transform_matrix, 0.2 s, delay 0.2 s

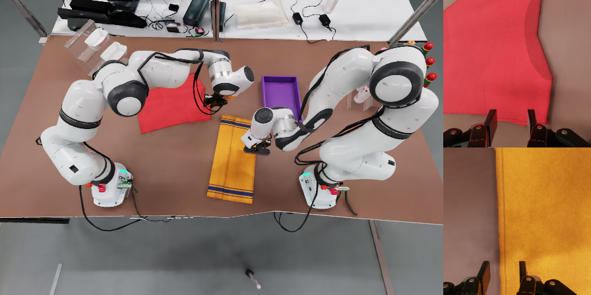R 169 -216 31, -1 -7 -100, 14 99 -7, 36. L 383 46 97, 10 53 -84, 12 -85 -52, 34. Camera -245 -20 1088, 36 -1 -93, 1 -100 1
right matrix: -0.990 0.138 -0.010 0.169 0.139 0.988 -0.072 -0.216 0.000 -0.072 -0.997 0.031; gripper: 0.036
left matrix: 0.987 0.124 0.101 0.383 0.052 -0.847 0.529 0.046 0.152 -0.517 -0.843 0.097; gripper: 0.034

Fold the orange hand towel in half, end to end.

right matrix: -0.991 0.136 -0.008 0.169 0.137 0.988 -0.073 -0.217 -0.002 -0.073 -0.997 0.031
left matrix: 0.991 0.103 0.090 0.382 0.039 -0.845 0.534 0.046 0.131 -0.525 -0.841 0.107
